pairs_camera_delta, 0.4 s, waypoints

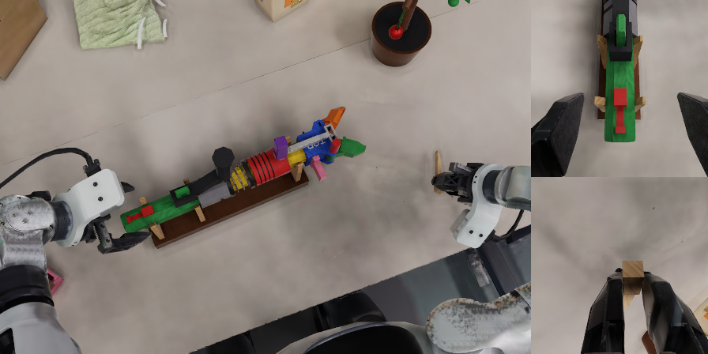R 280 8 939, -45 -3 89, -85 -31 -43, 12. L -177 50 813, 65 -4 76, 40 86 -30, 66. Camera 940, 0 -30 -96

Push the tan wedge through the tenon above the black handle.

R: position x=-150 y=+46 z=-39 rotation rx=+0.0 ry=-28.6 rz=-1.3 grip=-12
